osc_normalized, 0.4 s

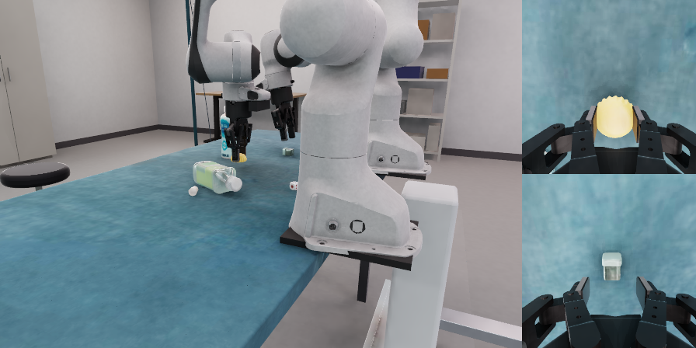R 295 -288 71, -21 2 -98, -8 -100 0, 50. L 357 -62 44, 0 0 -100, -4 100 0, 34. Camera -152 842 276, 42 -87 -27, -90 -44 0

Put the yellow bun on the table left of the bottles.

[0.000, 0.000, 0.000, 0.000, 0.000, 0.000, -0.18, 0.188, 0.160, 0.071, 0.010, -0.002, 0.256, 0.99]
